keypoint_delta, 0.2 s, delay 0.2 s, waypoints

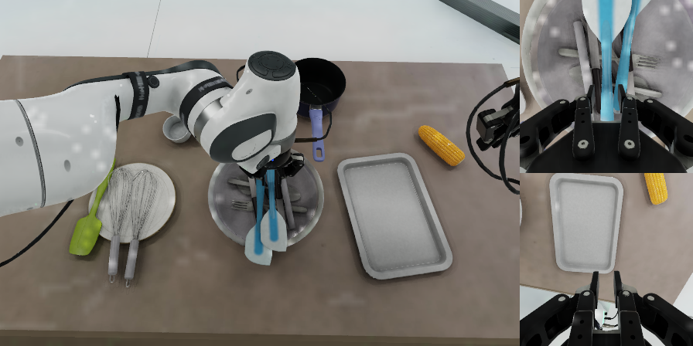R 389 477 298, 0 100 0, 98 0 22, 20. L 28 695 330, 3 100 -5, -100 3 -2, 35. Camera 790, 0 89 45, 100 0 0

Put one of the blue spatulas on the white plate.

R501500499498500501498500501 L501495502489500511498503512
